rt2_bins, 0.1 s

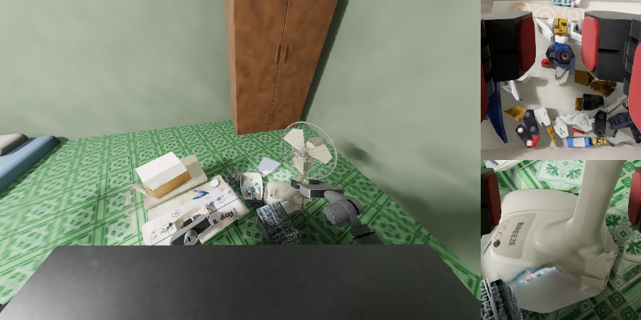R 694 -421 153, 73 -2 -68, -1 -100 2, 106. L 466 323 54, 49 34 -80, 57 -82 0, 48. Base. Camera 134 -1 930, 71 1 -70, 0 -100 -1

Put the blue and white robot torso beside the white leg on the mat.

0 128 128 128 128 128 128 0 128 128 125 128 128 128 154 128 128 128
